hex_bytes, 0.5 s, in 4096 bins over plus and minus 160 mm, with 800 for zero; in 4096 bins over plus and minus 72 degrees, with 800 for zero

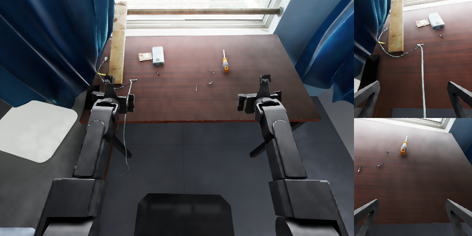R 299 509 393, 10 52 85, 99 -14 -2, 99. L -249 506 398, -8 51 86, 99 15 1, 99. Base. Camera 684, -2 87 50, 100 2 0

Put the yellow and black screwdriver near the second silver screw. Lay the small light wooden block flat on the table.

80080080080080080001E800800800800800800023933803804
